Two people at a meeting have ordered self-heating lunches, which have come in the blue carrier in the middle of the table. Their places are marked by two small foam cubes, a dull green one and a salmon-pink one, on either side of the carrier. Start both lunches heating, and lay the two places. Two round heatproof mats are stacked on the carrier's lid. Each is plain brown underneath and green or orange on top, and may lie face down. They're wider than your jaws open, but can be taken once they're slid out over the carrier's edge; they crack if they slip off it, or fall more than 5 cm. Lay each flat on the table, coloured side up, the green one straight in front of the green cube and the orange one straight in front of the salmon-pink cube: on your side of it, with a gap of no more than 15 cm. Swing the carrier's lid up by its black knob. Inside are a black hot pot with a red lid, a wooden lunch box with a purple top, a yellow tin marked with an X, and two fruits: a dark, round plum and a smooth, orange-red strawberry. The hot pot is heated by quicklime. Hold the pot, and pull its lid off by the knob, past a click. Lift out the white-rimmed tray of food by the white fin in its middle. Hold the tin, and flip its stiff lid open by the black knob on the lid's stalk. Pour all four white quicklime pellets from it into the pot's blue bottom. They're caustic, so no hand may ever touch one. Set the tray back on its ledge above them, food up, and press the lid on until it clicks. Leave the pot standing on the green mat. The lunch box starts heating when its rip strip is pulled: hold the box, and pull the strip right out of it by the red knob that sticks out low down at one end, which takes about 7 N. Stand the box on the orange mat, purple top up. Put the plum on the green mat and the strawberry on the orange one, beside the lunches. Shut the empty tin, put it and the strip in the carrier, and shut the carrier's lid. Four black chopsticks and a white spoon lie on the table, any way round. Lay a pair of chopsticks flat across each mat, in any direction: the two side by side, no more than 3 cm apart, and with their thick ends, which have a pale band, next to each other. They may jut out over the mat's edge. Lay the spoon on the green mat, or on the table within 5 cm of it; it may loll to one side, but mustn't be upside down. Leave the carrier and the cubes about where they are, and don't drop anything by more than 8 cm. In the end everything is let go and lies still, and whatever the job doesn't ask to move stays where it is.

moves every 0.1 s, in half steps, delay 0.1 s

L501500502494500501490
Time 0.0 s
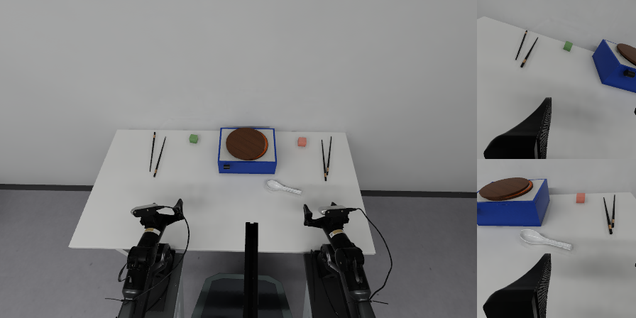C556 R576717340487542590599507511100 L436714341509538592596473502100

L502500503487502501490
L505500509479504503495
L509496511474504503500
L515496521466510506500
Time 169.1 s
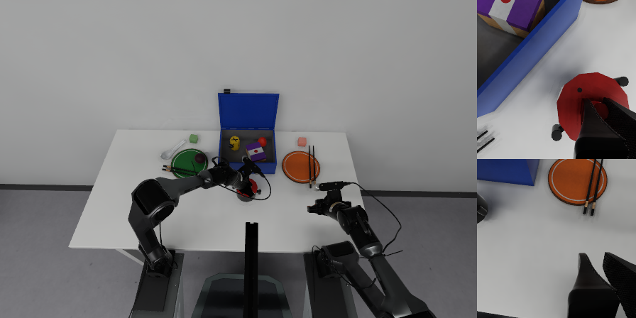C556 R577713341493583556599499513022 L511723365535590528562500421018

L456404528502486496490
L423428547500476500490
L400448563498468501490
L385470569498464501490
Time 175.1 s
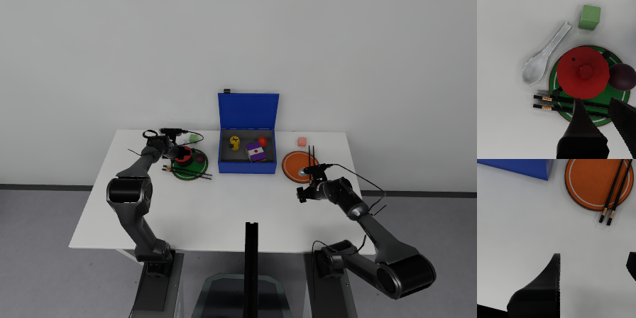C556 R565715356492593535596498528078 L436721393504591541600499492035

R397520621478490494500 L493456365523494500500
R394516624486494496500 L493456388528494500500
R395516626492494498500 L495458408530496499500
R397516625497498499500 L496464438528496500500
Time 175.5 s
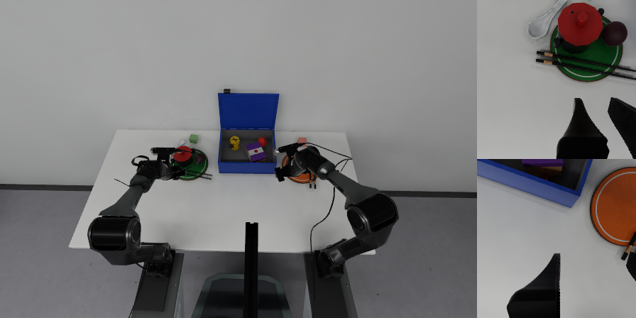C556 R547718378492596526594499533078 L435717370503588548600500494035

R400516626503498501500 L496470458528496500500
R405516618505500501500 L497476483521498500500
R410514611508502502500 L498478501516498500500
R429512588506502503500 L499480510513500499500
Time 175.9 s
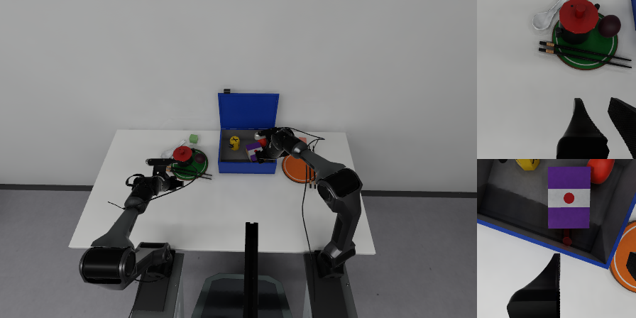C556 R530721399490595529594500534078 L434715363502585553600500496035

R445508569506502503500 L500480512512500500500
R471506538 L500480512512500500500
R487504517 L500482512512498500500
R498502504 L499484510510498501500
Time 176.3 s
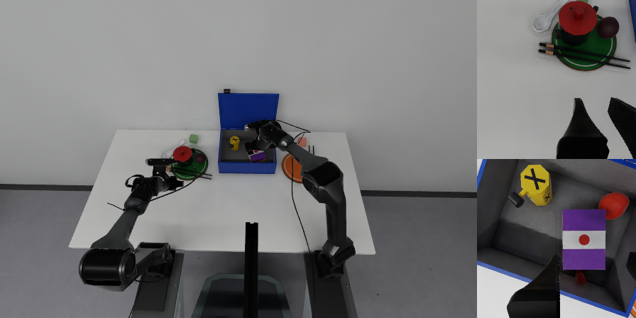C556 R523722407488594532594501534078 L435714364503583555600500495035

L499490505507498500500
L499496503
hold
hold
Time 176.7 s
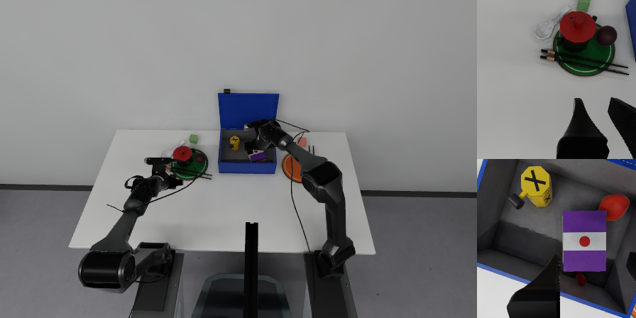C556 R523722408488594532594500533078 L434713365502581558600500496035

hold
hold
hold
R496528509
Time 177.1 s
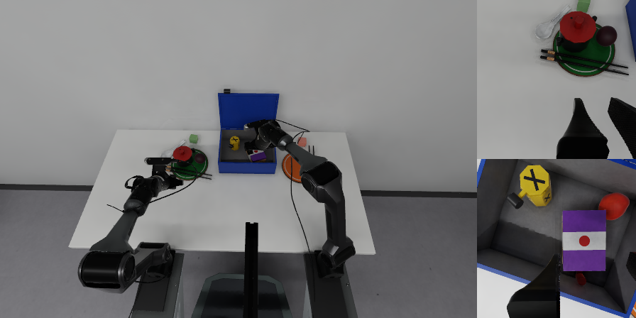C556 R523722407489594531594500533078 L434713365502581558600500496035

R492558518
R489572525
R490572527
R494560525
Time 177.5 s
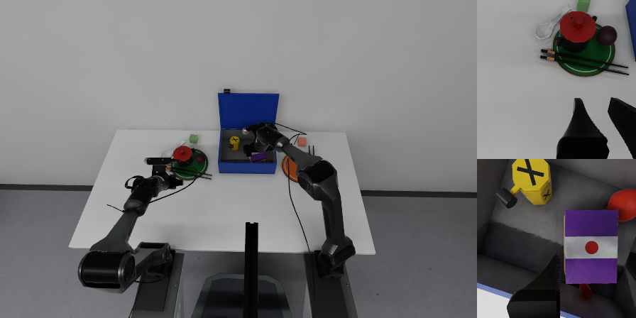C556 R522733410490595530594500534078 L434713365502581558600500496035

R493550523
R496530516
R498512513
R500498512
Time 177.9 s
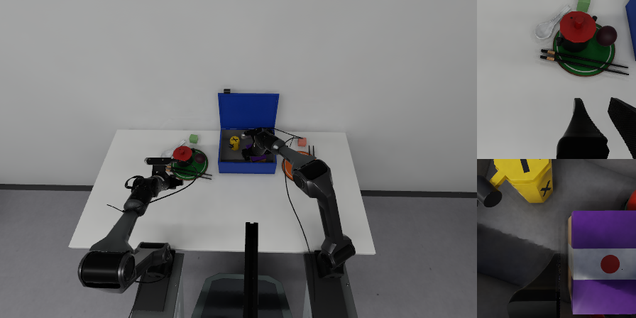C556 R521740411490595529594500534078 L434713365502581558600500496035

R499494510
R501494509
R500496507
R500498504
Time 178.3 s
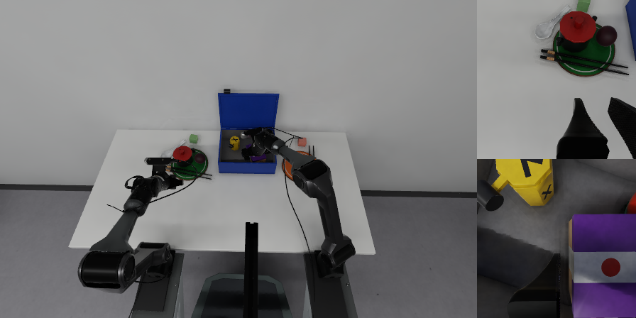C556 R520739412489595531594500534078 L434713365502581558600500496035

R502498503
hold
hold
hold
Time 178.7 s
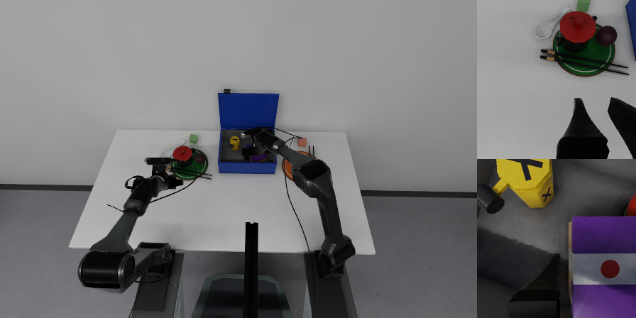C556 R521739412489594531594500534078 L434713365502581558600500496035

hold
hold
R500500500500500500472
R500500500500500500472
R499500498500500500484
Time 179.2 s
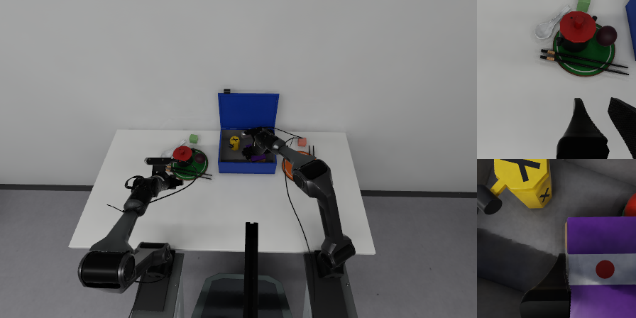C556 R521739412489594531594500533065 L434713365502581558600500496035

R499500498500500500486
R499500498500500500486
R499500498500500500486
R497466499
R498432501
R500398500
